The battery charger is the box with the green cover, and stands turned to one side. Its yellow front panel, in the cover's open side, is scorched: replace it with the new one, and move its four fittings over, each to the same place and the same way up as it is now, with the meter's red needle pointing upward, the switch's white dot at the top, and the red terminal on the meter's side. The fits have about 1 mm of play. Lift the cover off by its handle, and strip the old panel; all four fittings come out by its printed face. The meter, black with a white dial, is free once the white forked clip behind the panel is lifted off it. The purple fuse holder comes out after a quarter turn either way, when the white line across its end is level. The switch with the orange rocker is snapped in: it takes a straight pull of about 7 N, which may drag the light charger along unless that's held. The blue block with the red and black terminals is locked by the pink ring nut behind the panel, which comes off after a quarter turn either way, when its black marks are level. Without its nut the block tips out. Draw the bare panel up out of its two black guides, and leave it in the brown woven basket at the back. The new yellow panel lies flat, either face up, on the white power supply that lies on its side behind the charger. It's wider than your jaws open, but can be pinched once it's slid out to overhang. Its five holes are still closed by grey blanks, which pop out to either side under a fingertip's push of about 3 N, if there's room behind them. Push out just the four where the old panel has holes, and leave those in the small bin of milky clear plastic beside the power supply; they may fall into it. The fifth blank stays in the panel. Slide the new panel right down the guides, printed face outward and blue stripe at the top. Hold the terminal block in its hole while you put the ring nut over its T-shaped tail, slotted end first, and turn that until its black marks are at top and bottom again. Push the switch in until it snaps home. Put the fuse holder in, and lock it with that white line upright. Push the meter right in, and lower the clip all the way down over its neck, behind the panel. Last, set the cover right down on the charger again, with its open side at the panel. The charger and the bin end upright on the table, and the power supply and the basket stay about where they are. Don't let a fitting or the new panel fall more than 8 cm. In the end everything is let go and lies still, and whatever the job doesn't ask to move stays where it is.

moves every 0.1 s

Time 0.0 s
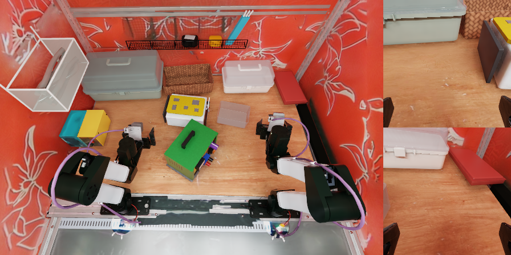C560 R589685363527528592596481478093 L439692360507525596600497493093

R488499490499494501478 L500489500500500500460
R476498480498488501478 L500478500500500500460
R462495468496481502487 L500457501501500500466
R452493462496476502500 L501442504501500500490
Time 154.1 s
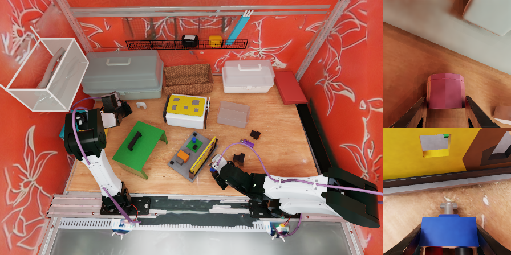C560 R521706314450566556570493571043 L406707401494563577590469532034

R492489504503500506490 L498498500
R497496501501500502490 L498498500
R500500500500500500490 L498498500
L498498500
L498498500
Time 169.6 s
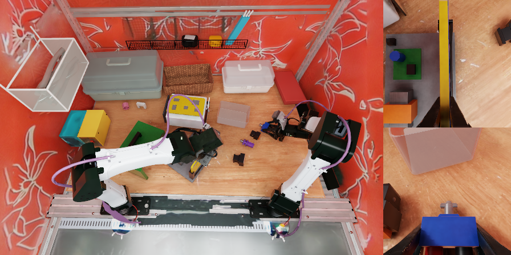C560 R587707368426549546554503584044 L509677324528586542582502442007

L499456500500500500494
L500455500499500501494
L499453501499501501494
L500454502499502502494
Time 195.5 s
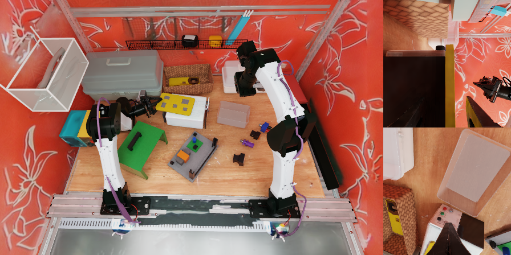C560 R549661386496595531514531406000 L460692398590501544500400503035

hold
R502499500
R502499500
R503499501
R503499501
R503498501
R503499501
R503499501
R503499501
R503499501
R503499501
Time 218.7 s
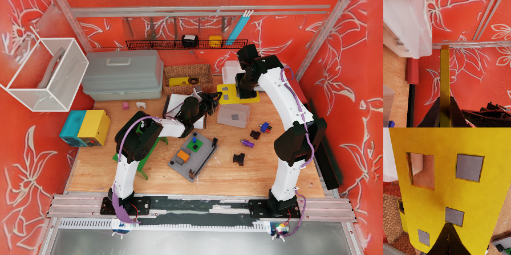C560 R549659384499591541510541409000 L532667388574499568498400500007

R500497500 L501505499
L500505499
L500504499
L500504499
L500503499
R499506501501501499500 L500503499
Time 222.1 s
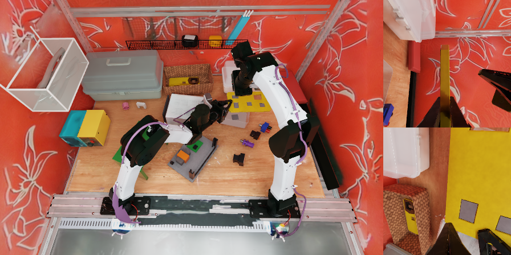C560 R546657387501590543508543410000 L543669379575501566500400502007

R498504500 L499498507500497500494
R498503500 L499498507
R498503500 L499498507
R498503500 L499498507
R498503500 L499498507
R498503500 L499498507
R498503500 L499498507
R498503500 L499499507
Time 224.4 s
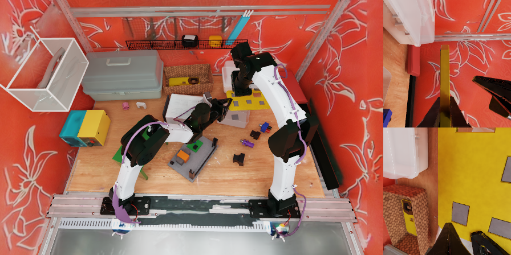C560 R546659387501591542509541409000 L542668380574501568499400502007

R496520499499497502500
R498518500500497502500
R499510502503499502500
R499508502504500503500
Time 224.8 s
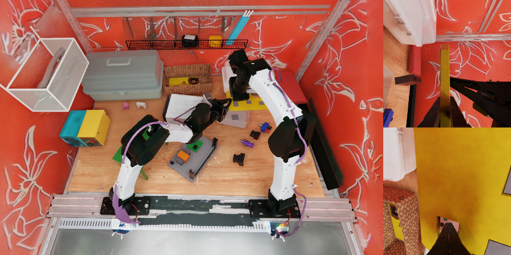C560 R545668387501593538510538408000 L542669380574502568500400503007

R499506502504500503500
R500506501504500503500 L500497500
R501502499503500502500 L500496500
R501500498502500502500 L500494499
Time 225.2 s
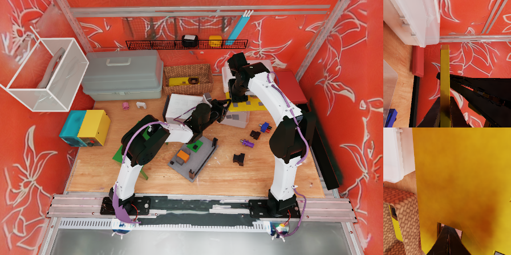C560 R545671389501592540510540409000 L542671381573504568502400504007

R501498497 L501492499502500498494
R501497497 L501492499502501497494
R501488496 L501492499502501498494
R501479495500500501500 L501491499502501498494
R500469494 L501491499502501498494
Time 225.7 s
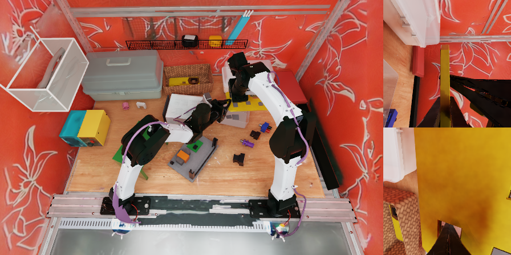C560 R545668389500591541510540409000 L542671381573504568502400504007

R500462494 L501491499502501497494
R501473484 L501490508502501497494
R504486473495500499500 L502487516503501497494
R504498474494501499500 L502486523503501497494
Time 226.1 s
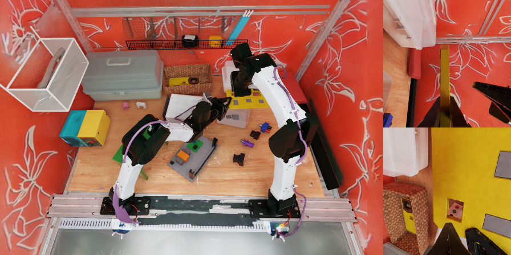C560 R545659387500591542510542410000 L542668384572501569499400502007

R503496480497501499500 L501490525502502498494
R502494488 L502498515
R503493494501501501500 L503504505499504501494
R503494495 L505507497498504502494
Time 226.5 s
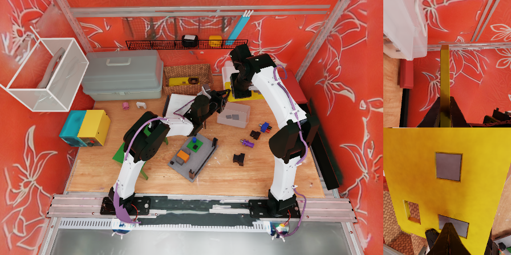C560 R545660385500592540511540409000 L541665390571497570497400499007

R503493496 L506507495498504502494
R502493495 L505506495498503501494
R502493495 L505505496499503501494
R501493495 L505505496499503501494
R501493495 L504505496499503501494
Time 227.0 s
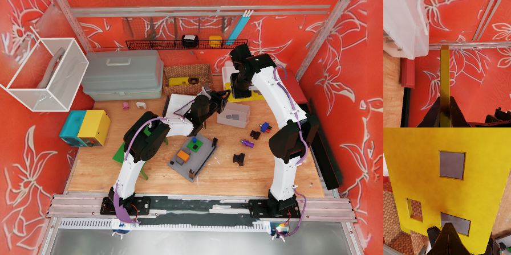C560 R545660385500592540511540409000 L541666390572498570497400500007

R501493495 L505504496499503501494
R502493495 L505503495499503501494
R502493495 L505503495499503501494
R502494495 L504503496499503501494
R501494495 L504503496499503501494
R501494495 L504503496499503501494
R501494495 L505503495499503501494
R502494495 L505503495499503501494
R502494495 L504503496499503501494
R502494495 L503503497
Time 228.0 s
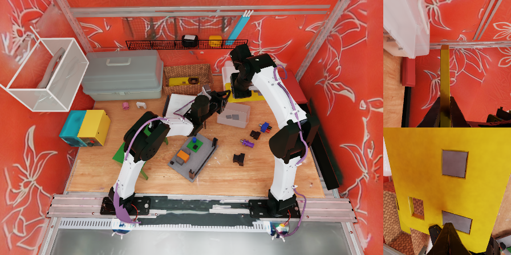C560 R545659385500592540511540409000 L542666390572499569498400500007

R501494495 L503502497
R501494495 L503502497
R501495496 L503502497
R501497497 L503502497
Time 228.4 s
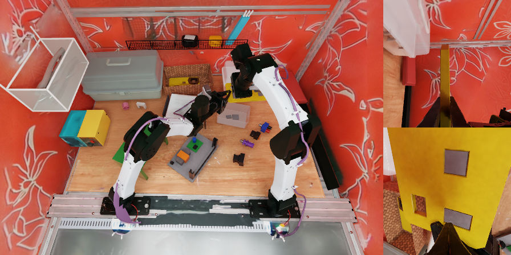C560 R545658385500591541511541409000 L542666390573499569498400500007

R501499497 L503502497
R501499497 L503502497
R501499497 L502501498
R501499497
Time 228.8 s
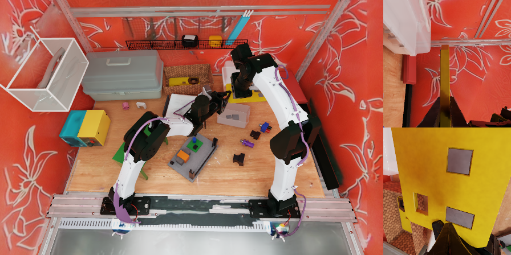C560 R545658385500591541511540409000 L542667389573499568498400501007

R500499497
R500498498
R500498500
hold
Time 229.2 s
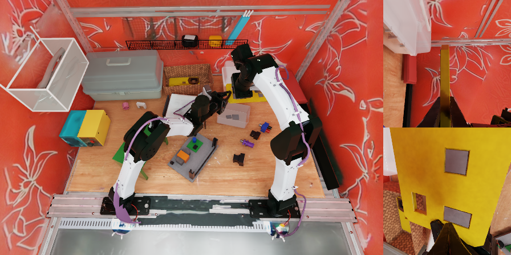C560 R545658384500591540511540409000 L542667389574500568498400501007

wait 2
R500503501502502499500
R501508502503503498500
R501512503504503498500
R502512506504502498500
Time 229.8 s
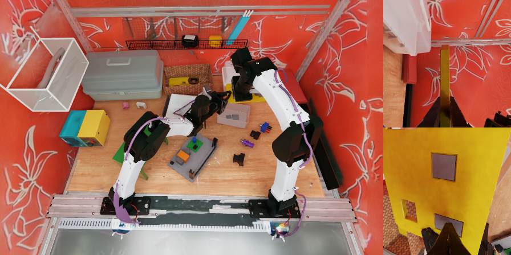C560 R546662383502592539509539408000 L542667389574500568498400501007

R502511509505501498500
R502511511505500498500
R502514510504500498500 L500497500
R502516509 L500494500
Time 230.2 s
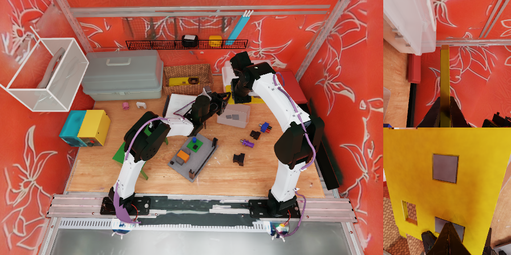C560 R546665384502591542509542410000 L542669389574503568501400503007

R502513508 L500491500502500498494
R501510507 L499488500503500497494
R502507505 L499486500504500496494
R502507504 L499486500504500496494
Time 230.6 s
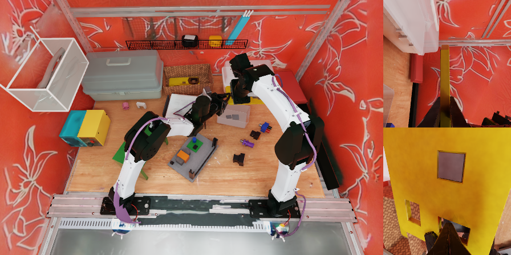C560 R546666385501590544508544410000 L542670389574504568501400504007

R503498502498500497500 L500486500503500496494
R503489500497500497500 L500487499503500497494
R503478499497500497500 L500487499503500497494
R503473500498500497500 L499488500503500497494
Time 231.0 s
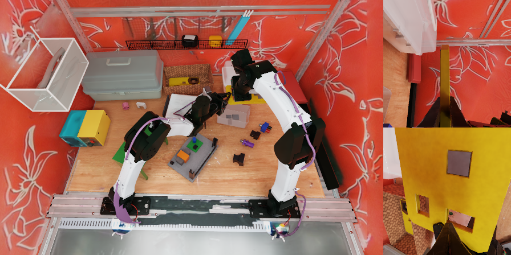C560 R546660385501589546508545411000 L542669389574502568500400503007

R509486499497499498500 L487491500502499498494
R516501498495498499500 L475493499502498498494
R515511498494498498500 L466495497502497498494
R512510500496498499500 L458495497501496499494
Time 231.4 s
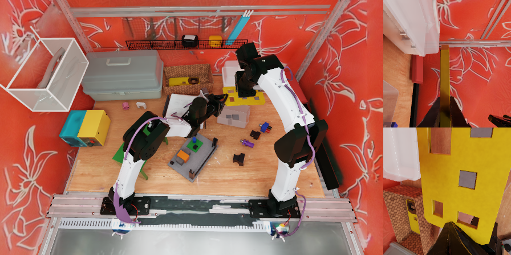C560 R549656385501589545507545411000 L538673389573504568501400504007

R504509498496497499500 L468486498502497498494
R499508497496497499500 L481477497504499496494
R499505499497498500500 L492475495505500496494
R499505499497498499500 L495481493503501497494
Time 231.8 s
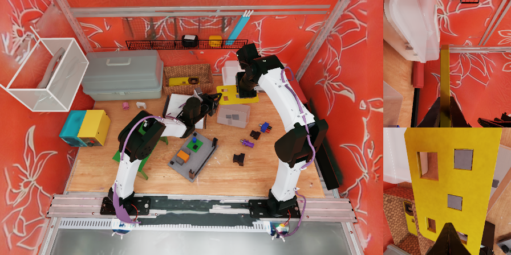C560 R549657385501590544507544410000 L532671390571502570500400503007

R499504499498498499500 L495486493
R499504500498498499500 L495487493
R499504500 L495486493
R499504500 L495486493
R499504500 L494487494
R499504500 L494487494
R499504500 L495487494
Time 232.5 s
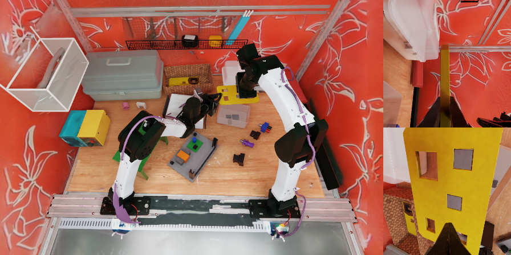C560 R550657384501590543507543410000 L533671390572502570499400503007

R499504500 L495487494
R499503501 L495486493
R499503502 L494487494
R498503502 L494486494
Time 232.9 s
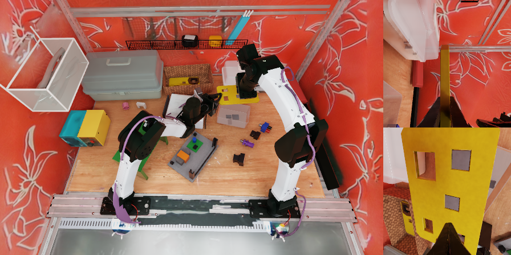C560 R550657384501590543508542410000 L533671390572502570499400503007

R498502503 L494487494
R498502503 L495487494
R499514508498497501500 L495487494
R499526514496495501500 L495487494
R500532517495495501500 L494486494
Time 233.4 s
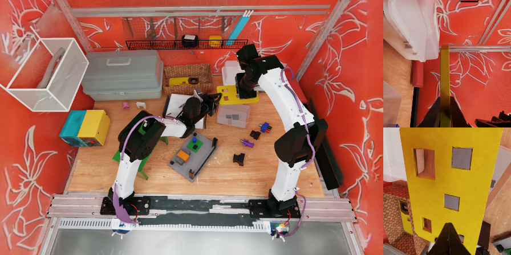C560 R549659384500591541510541409000 L532671390572502570499400503007

R502537518495496501500 L495486494
R501531514498497501500 L495487494
R500522510 L496491495
R499519509 L496494496
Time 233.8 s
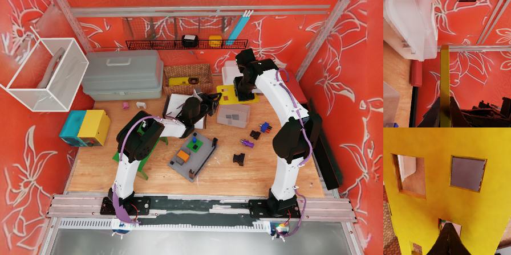C560 R549667387498593538513538408000 L532670389572502570499400503007

R501519508 L496492496
R502521507 L496490497
R502520508503501500500 L497485497503499498494
R503513509504501500500 L497479498505499496494
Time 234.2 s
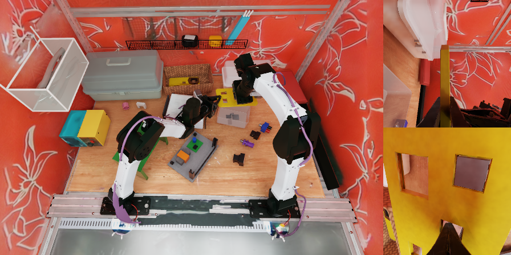C560 R549672387497593537513537408000 L532675389571508570503400508007

R503508508504501500500 L498475498507500495494
R503505508503501500500 L497472498507500494494
R504504507 L498472498508500494494
R504497505501501499500 L498472497508500494494
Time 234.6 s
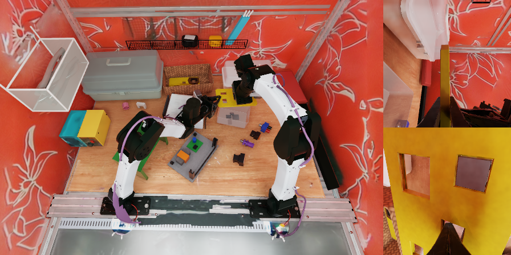C560 R548673388497592538513538409000 L531675389571508570504400508007

R504490504500501499500 L498472497507500494494
R504480503 L498472498507500494494
R504472502 L498474498507500494494
R504474500 L498480497505500496494
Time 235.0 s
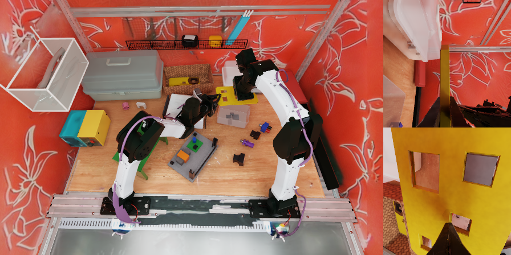C560 R548665389496591541513541410000 L531671389571503570500400504007

R504480498497502498500 L498484497504500497494
R504492497496502498500 L498487497503500498494
R504501498495502498500 L497488498
R505506497496502498500 L497489498
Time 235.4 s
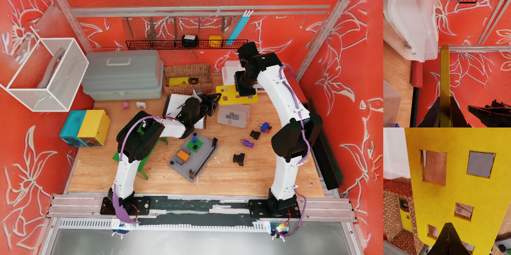C560 R549660388496592540513540409000 L531670389571501570499400503007

R505504499498502498500 L497489498
R505502501 L498490497
R505502502 L498490497
R504502502 L498490497
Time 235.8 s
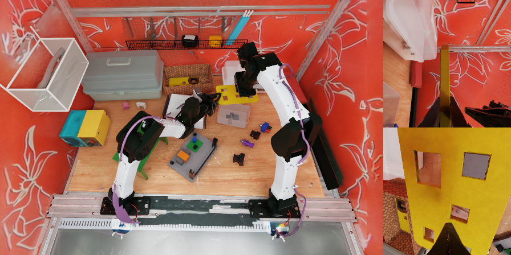C560 R549660387496592539513539409000 L531670389571501570499400502007

R504502502 L498492498
R505502502 L498493498
R504502502 L498494498
R505502502 L498494498
R505502502 L498494498
R504502502 L498493498
R504502502 L498494497
R504502502 L498494498
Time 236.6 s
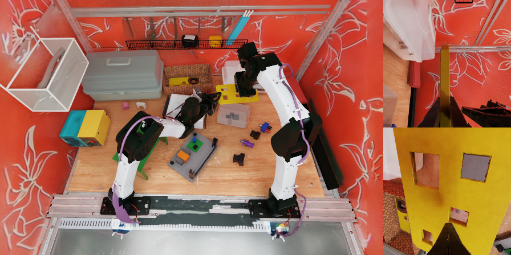C560 R549660387496592539513539409000 L531668389571500570498400502007

R504502502 L499496498
R504502502 L498498498
R504502502 L499499498
R504502502 L498499498
